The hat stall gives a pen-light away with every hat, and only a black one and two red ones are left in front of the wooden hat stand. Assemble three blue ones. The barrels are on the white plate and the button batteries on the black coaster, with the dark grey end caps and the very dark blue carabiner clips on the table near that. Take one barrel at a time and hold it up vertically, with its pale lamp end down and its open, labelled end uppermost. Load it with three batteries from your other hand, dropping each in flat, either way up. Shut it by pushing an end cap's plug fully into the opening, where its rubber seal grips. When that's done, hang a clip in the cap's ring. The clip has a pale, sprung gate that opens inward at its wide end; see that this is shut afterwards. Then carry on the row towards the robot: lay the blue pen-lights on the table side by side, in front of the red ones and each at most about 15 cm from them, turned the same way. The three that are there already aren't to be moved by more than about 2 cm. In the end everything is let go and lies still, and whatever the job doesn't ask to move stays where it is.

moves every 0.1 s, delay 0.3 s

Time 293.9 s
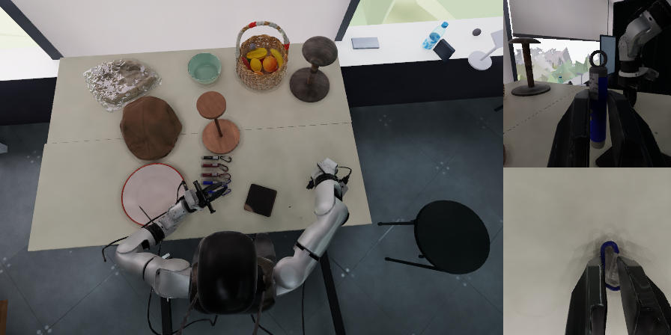C573 R562742311505600496435500424011e551671277 L481709302586474545546501411012e416702251

R439470484510543507490
R434469485510542508490
R432468485511541510490
R434469485510543510490
R438471484508545509490
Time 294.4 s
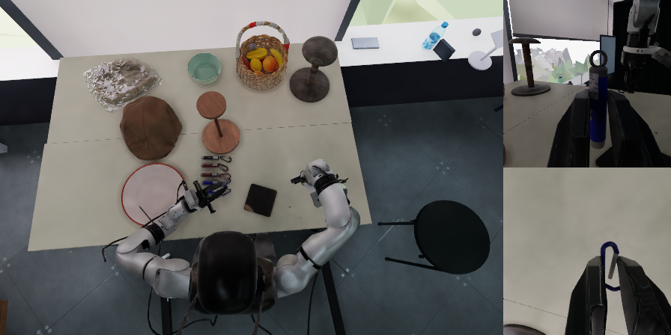C573 R546727309505599514406509467011e554658271 L481709302586474545546501411012e416702251

R440471485499545508490e480485507
R440470485493545510490e471487513
R438467488490545513490
R438465488489545513490
R438464489490545514490
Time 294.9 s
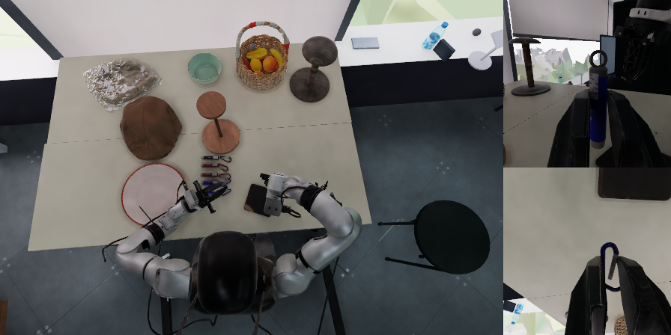C573 R518712302508598520407500537012e547649268 L481709302586474545546501411012e416702251

R438464489490545514490
R442469490490543513490
R446474491491540513490
R461491493495526510490
R472506495498513506490
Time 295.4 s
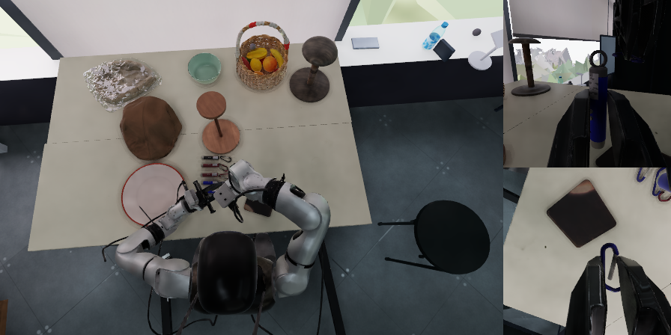C573 R495701297504600503443500582012e531644272 L481709302586474545546501411012e416702251

R485508498500503503490
R491503499
R495496501501500503490
R496497501
R496497501
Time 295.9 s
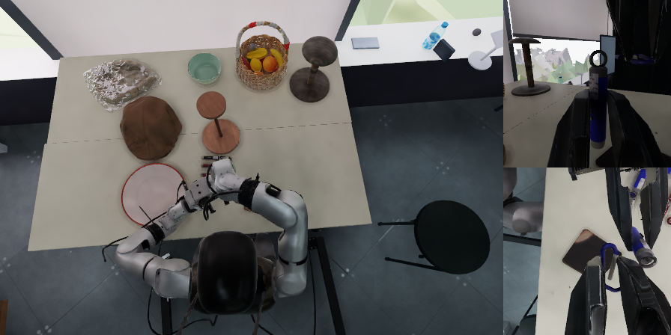C573 R483701295497600495470504595012e520645273 L481709302586474545546501411012e416702251

R496497501
R497497501
R498498501
hold
hold
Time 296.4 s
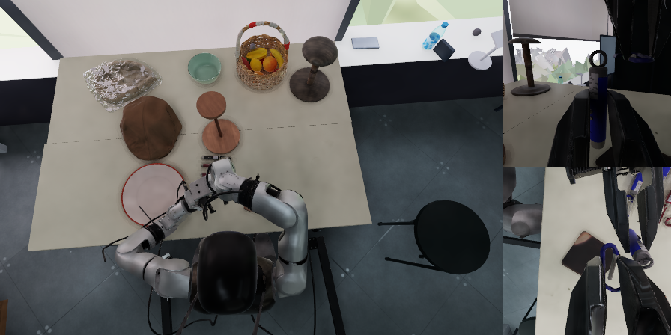C573 R482700295495600495470503595012e520645273 L481709302586474545546501411012e416702251

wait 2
R498500502
R496501504
R495502505
R495503505
R496502507
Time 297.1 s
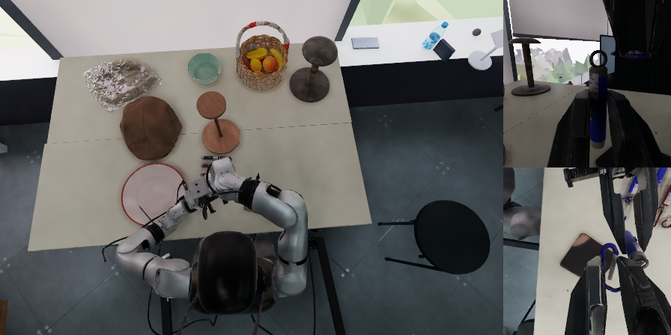C573 R481700295493600496470502595012e519646273 L481709302586474545546501411012e416702251

R498502506
R500501504
R501501502
R502502501
R502502501
